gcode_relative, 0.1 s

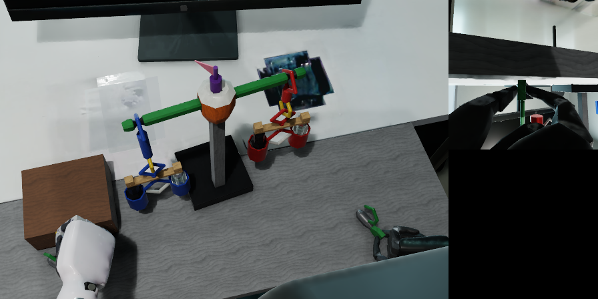R 331 -256 10, 80 32 -50, -37 93 0, 8, tips 3 94 171, 5 128 182, -7 91 119, -27 92 121, -46 95 119. L 388 263 92, 38 41 -83, 80 -60 7, 24, tips 14 103 164, 16 153 170, 22 103 108, 41 105 108, 58 110 104. Camera 107 80 868, 47 -10 -88, -20 -98 0

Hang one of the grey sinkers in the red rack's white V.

T1 G91 G1 X0.1 Y-0.3 Z6.5 A0.0 B0.0 C0.0 S0.0
T2 G91 G1 X-4.8 Y4.2 Z-7.7 A4.4 B-3.1 C0.5 S24.7
